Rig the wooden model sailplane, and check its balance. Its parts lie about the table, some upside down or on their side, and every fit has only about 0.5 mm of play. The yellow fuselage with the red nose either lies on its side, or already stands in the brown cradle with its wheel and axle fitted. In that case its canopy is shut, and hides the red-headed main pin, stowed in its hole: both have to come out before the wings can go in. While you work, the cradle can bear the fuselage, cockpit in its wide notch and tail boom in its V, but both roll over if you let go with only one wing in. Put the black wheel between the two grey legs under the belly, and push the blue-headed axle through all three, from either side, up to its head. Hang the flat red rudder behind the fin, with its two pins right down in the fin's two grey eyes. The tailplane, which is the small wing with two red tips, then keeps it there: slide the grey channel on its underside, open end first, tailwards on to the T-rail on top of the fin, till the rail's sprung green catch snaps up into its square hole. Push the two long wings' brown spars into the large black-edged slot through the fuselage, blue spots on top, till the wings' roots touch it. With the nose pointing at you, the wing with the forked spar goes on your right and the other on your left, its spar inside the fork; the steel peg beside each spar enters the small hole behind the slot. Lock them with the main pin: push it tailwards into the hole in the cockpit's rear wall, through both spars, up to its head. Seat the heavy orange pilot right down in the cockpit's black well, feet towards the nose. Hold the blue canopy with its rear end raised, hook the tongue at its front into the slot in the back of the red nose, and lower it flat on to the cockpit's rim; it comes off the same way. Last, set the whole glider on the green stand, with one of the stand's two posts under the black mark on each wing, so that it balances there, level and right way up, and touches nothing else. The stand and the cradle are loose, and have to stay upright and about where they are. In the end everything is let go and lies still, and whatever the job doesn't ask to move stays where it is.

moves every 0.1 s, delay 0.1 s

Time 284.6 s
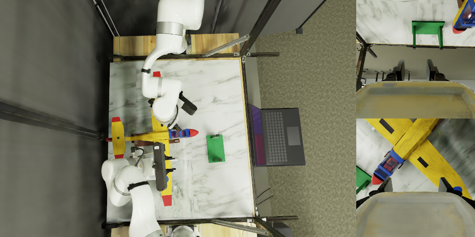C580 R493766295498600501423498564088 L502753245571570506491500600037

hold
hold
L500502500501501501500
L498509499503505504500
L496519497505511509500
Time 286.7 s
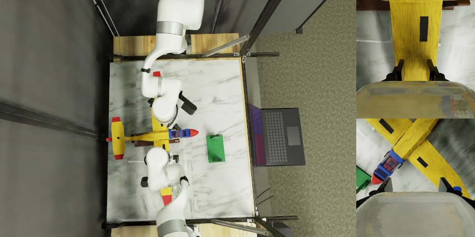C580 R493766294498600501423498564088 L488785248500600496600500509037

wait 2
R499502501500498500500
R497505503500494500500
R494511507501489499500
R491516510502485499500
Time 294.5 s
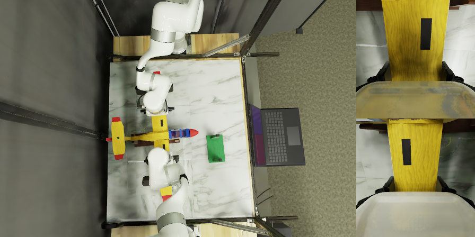C580 R482793310500600504400500491076 L488794248500600496600500509076

R500485500 L500485500
R500476500 L499477500
R500471499 L499471501
R500467499 L499468501
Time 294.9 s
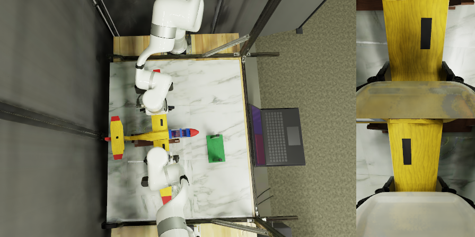C580 R482784310500600504400500491076 L488785248501600496600500509076

R500466499 L499466501
R501468499 L501468500
R502471499 L502471500
R505479498 L505479500
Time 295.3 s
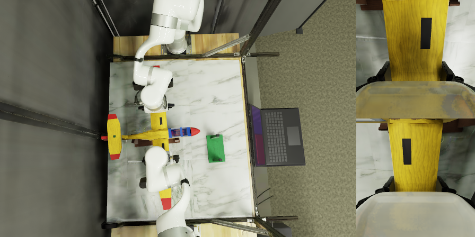C580 R483772310500600504400500491076 L489773248501600496600500509076

R508485498 L508486499
R511492497 L511493498
R513496496 L512496498
R514498497 L514499497
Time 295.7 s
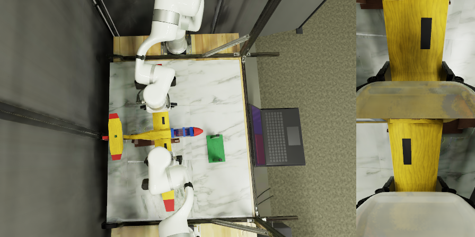C580 R487769309500600504400500491076 L493770247501600496600500509076

R514498497 L514499497
R508498498 L508499498
R509499497 L508499498
R512499497 L512499497
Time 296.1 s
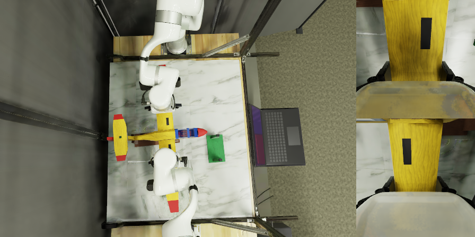C580 R491769308499600504400500491076 L497770246500600496600500509076

R509499498 L509499498
R509499498 L508499498
R512499497 L511500498
R509499498 L508499498
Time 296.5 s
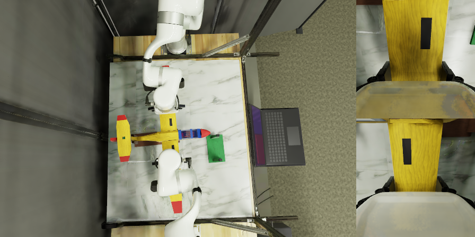C580 R496769307499600504400500491076 L501770245500600496600500509076

R509499498 L508499498
R512499497 L512499498
R509499498 L508499498
R509498498 L508499498
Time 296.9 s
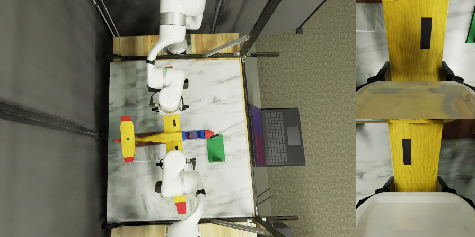C580 R499770306499600504400500491076 L505771245500600496600500509076

R513499497 L512500498
R509499498 L509500498
R509498497 L508499498
R513498497 L511499497501501501490
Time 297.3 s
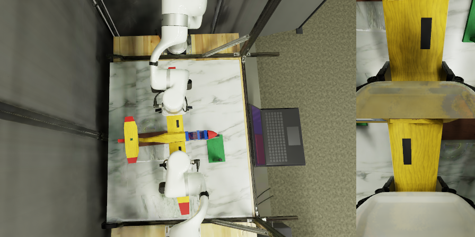C580 R503770306499600504400500491076 L509771244500600496600500509076

R509498498 L508499498
R509499498 L508499498
R512499497 L512500497
R509499498 L509500498
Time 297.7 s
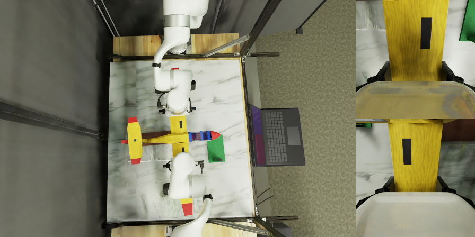C580 R508770305499600504400500491076 L513771243500600496600501508076

R509499498 L508499498
R513499497 L511499498
R509499498 L509499498
R509499498 L509499498
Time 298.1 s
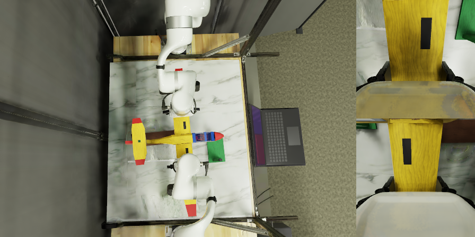C580 R511770304499600504400500491076 L516771242500600496600501508076

R513499497 L512500497
R509499498 L508500498
R509498498500501500490 L508499498
R513499497 L512499498
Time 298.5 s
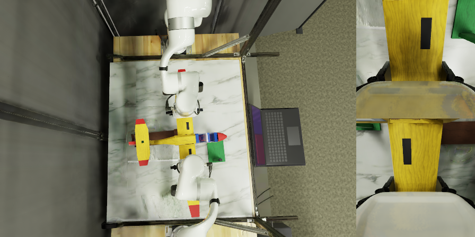C580 R515770303499600504400500492076 L520771241500600496600501508076

R509499498 L509499498
R509499498 L508499498
R512498497 L512499498
R509499498 L509499498
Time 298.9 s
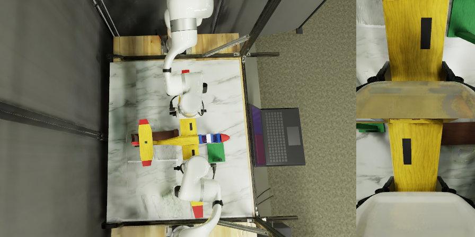C580 R520771302499600504400499492076 L525772240500600496600501508076

R509499498 L508499498
R512499497 L512500498
R509499498 L509500498
R509498498 L509499498
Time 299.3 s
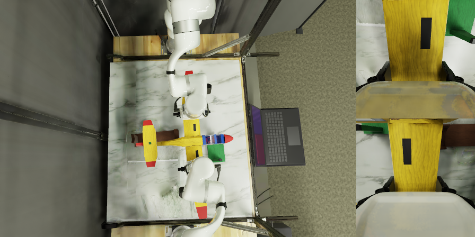C580 R523771301499600504400499492076 L528772239500600496600501508076

R513498497 L512499498
R510498498 L508499498
R509499498 L508500498
R513499497 L512500498
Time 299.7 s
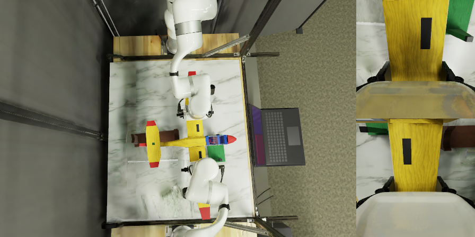C580 R527771301499600504400499492076 L532772239500600496600501508076

R510498498 L509499498
R509498498 L509499498
R513499497 L512500498
R510499498 L508500498
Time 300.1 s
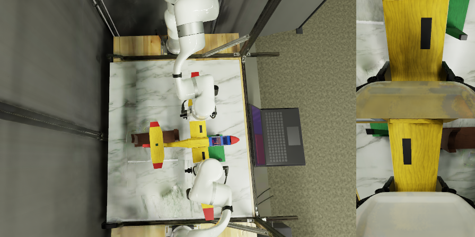C580 R531771300499600504400499493076 L536772238499600496600501508076

R510498498 L508500498
R513498498 L512499498500501500490
R510498498 L509499498
R510498498 L509500498
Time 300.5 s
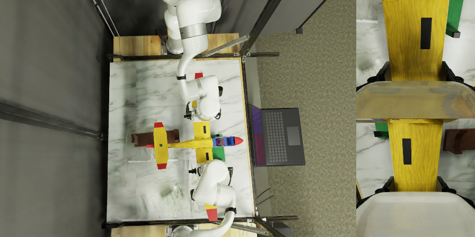C580 R535771299499600504400499492076 L539772237499600496600501507076

R513499497 L512500497
R509498498 L509500498
R509498498 L509500498
R513498498 L512500497
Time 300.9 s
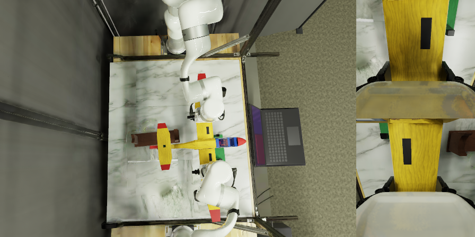C580 R539772298499600504400499492076 L543773236499600496600501507076

R510498498 L509500498
R510498498 L509500498
R513499497 L512500497
R510498498 L509500498
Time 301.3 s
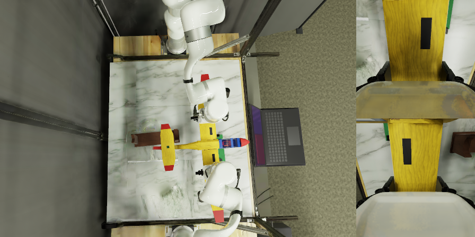C580 R543772297499600504400499493076 L548773235499600496600501507076

R510498498 L509500498
R513498498 L512500497
R510498498 L509500498
R510498498 L509500498
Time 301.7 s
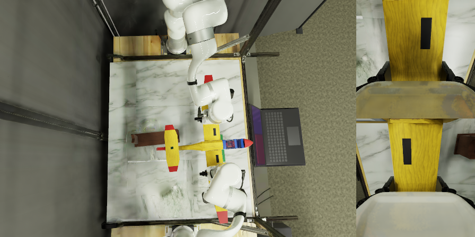C580 R547772296499600504400499492076 L551773234499600496600501507076

R514498498 L512500497
R510498498 L509500498
R510499498500500500490 L508500498
R512500498 L511501498
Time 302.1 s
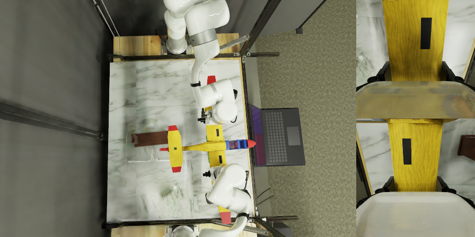C580 R550772295499600504400499493076 L555773233499600496600501507076

R512502498 L511504498
R509505498 L508507498
R506508499 L504509499
R503508500 L502510499
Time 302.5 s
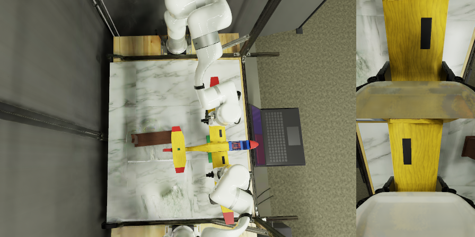C580 R554775295499600504400499493076 L558776233499600496600501507076

R502506500 L501508500
R502505500 L501507500
R502506500 L500507499
R502506500 L500507499
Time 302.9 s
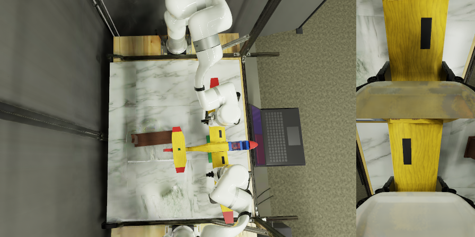C580 R554779295499600504400499493076 L558780233499600496600501507076

R501504500 L500506500
R501504500 L500506500
R502504500 L500505500
R502503500 L500505500
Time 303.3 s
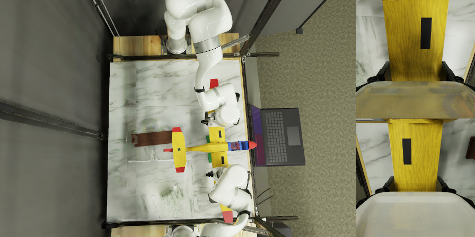C580 R554781295499600504400499493076 L558782233499600496600501507076

R501502500 L501504500
R501502500 L500503500
R502502500 L500503500
L500503500
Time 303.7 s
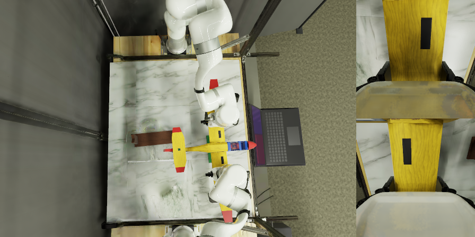C580 R554783295499600504400499493076 L558784233499600496600501507076

R501501500 L500502500
R501501500 L500502500
R502501500 L500502500
R502500500 L501502500
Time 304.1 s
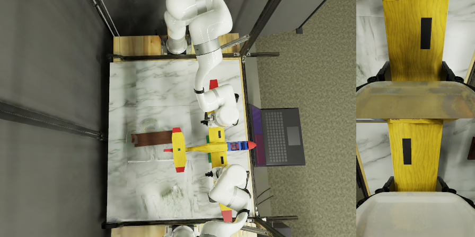C580 R554784295499600504400499493076 L558785233499600496600501507076

R502500500 L501502500
R501501500 L500502500
R501501500 L500502500
R502501500 L500502500
